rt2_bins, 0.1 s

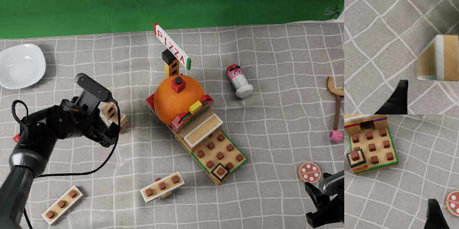R 242 -250 171, 66 25 -71, 35 -94 0, 35. L 440 172 80, 36 -33 -87, -66 -75 1, 74. Camera 94 41 929, 38 -3 -92, -7 -100 0

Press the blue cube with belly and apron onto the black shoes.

0 128 128 128 128 128 128 166 131 126 122 128 128 128 68
